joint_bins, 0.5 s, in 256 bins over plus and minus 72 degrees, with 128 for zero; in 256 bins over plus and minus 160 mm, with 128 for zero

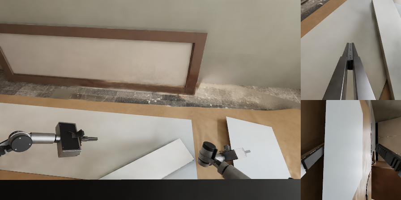R joints 121 -81 -144 -52 -28 95 41, 447 -499 68, 28 -86 -43, -11 -48 87, 90. L joints -88 -43 126 -108 -64 38 40, 490 293 164, 33 -63 -70, -88 -47 0, 0. Torso joints 14. Base. Camera 143 -2 865, 66 0 -75, 0 -100 0

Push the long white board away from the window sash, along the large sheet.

132 117 127 143 127 126 132 249 128 128 128 128 128 128 128 0 128 128 128 128
